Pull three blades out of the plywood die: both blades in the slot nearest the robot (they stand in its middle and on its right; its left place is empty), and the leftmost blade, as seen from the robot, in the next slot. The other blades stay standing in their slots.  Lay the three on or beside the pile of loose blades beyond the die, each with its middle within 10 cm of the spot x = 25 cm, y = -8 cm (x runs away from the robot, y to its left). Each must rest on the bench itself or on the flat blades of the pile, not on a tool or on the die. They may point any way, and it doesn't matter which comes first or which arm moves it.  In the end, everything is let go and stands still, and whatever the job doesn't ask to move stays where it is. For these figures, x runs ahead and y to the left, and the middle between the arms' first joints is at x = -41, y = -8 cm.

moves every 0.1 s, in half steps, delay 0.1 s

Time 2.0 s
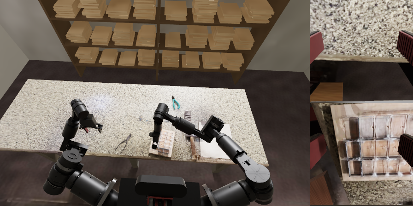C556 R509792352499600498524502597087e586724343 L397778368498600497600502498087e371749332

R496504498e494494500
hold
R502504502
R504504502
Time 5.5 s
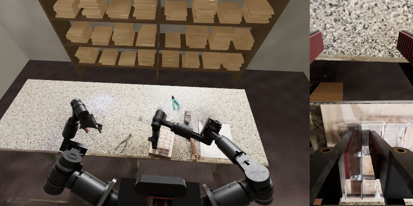C556 R509807351500600499522501598018e587728340 L397778368498600497600502498087e371749332

R502504500
R502504502
R500502500
hold
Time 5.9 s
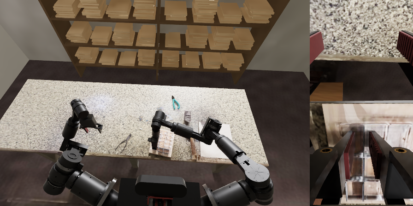C556 R509807351500600499521501598019e587727341 L397778368498600497600502498087e371749332

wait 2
R500500504500500500482
R500500506500500500482
R500500504500500500491
hold
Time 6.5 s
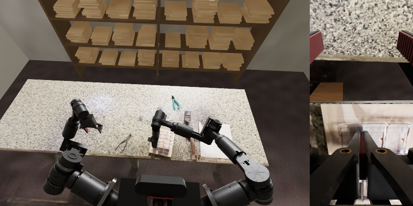C556 R509807352500600499522501598000e587727341 L397778368498600497600502498087e371749332

R498492502
R498484502
R498478502
R498472502
R498482502
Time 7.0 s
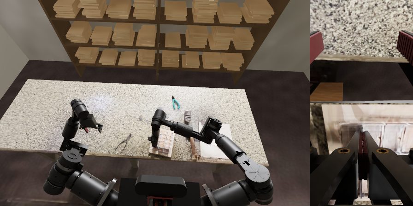C556 R509804353500600499522501598000e586726341 L397778368498600497600502498087e371749332

R500484506
R503480510
R505478516
R505478520
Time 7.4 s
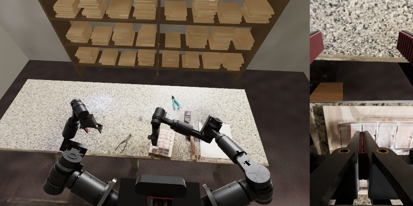C556 R509800354500600499522501598000e586724343 L397778368498600497600502498087e371749332

R505478522
R503478520
R505478520
R505478520
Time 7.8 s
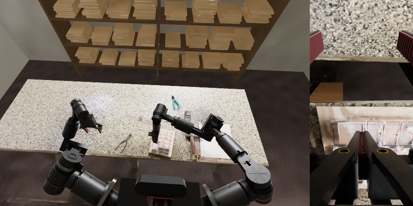C556 R510796359500600499522501598000e586721344 L397778368498600497600502498087e371749332

R505478520
R503478520
R503488512
R500496504
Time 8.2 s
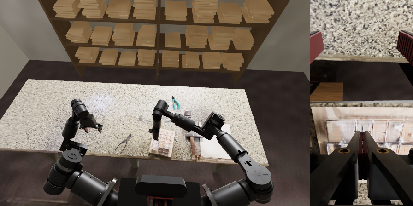C556 R511792362500600500522500598000e586718345 L397778368498600497600502498087e371749332

hold
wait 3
R495502512502500502500e500500500
R477510549510498507500e494502496
R459516598519498511500e488504493
